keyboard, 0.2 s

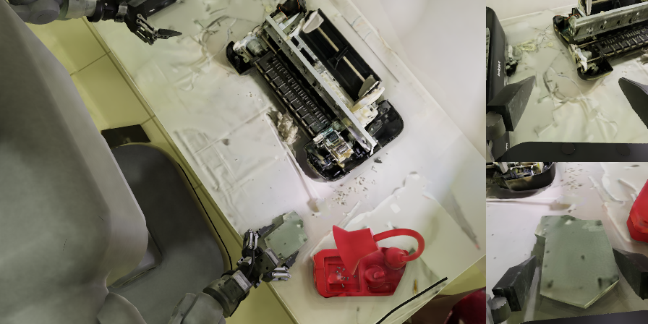R 98 1088 54, 62 57 54, 66 0 -75, 83. L -150 918 536, 79 58 20, 24 2 -97, 88. Camera 1103, 0 98 22, 100 0 0

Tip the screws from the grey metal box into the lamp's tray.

R> a4 r19 s3 z5
